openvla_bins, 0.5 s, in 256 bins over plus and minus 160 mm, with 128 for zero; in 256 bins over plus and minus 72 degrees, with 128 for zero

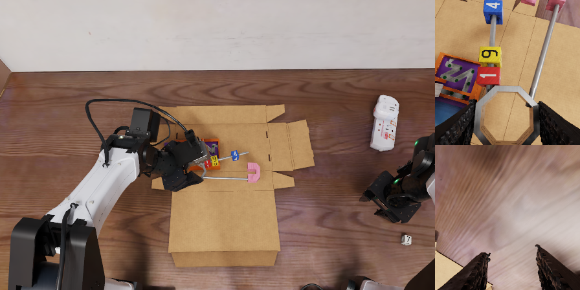R 377 146 732, -13 41 90, 65 73 -23, 41. L -56 65 760, 63 23 74, 29 82 -50, 52. Camera 818, -1 -50 -87

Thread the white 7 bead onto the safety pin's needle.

194 170 136 119 170 193 115 127 129 129 128 127 128 30
